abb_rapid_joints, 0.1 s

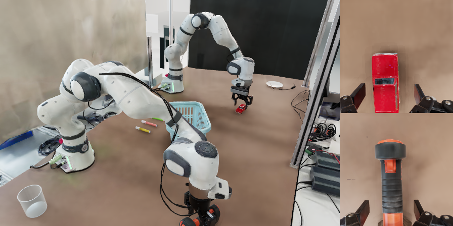R joints -6 41 0 -90 0 130 -71, 696 -588 63, -1 1 -100, 91 -42 -1, 75. L joints -1 29 -8 -119 7 147 86, 583 439 35, 0 -1 -100, -99 17 0, 80. Camera 882 -1126 857, -43 75 -50, 87 49 0
T_ROB_R: MoveAbsJ [-5.6,40.8,0.0,-89.8,0.3,130.0,-70.5], vmax, fine, tool0;
T_ROB_R: g_MoveTo 75.1;
T_ROB_L: MoveAbsJ [-1.2,28.5,-8.5,-118.7,7.0,147.2,86.5], vmax, fine, tool0;
T_ROB_L: g_MoveTo 80.1;

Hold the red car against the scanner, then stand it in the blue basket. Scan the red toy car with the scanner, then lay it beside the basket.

T_ROB_R: MoveAbsJ [-5.4,41.7,-0.2,-90.0,0.0,131.6,-70.4], vmax, fine, tool0;
T_ROB_R: g_MoveTo 71.4;
T_ROB_L: MoveAbsJ [-2.4,31.1,-7.4,-116.9,8.0,148.1,84.2], vmax, fine, tool0;
T_ROB_L: g_MoveTo 75.8;
